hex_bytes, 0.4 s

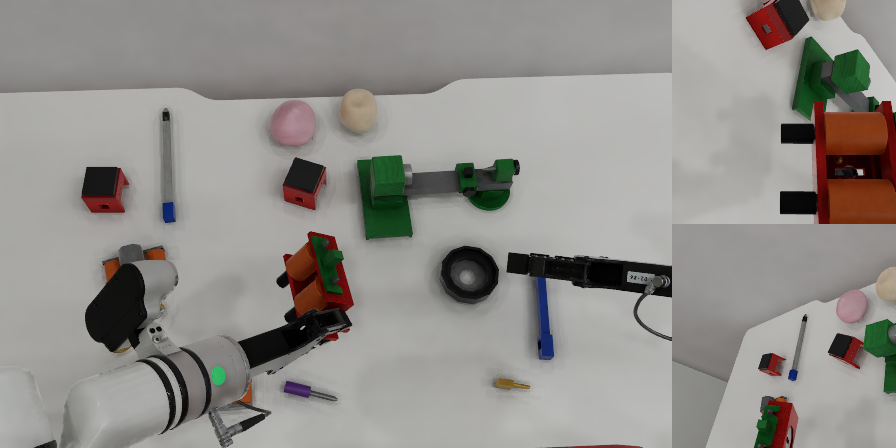R 188 590 251, -83 45 32, 54 77 33, 59. L -7 656 209, 63 64 45, 61 -76 23, 25. Camera 796, 0 90 45, 100 0 0

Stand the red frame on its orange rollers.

7976F0902936846B570037F495C72254675E5CDFFF
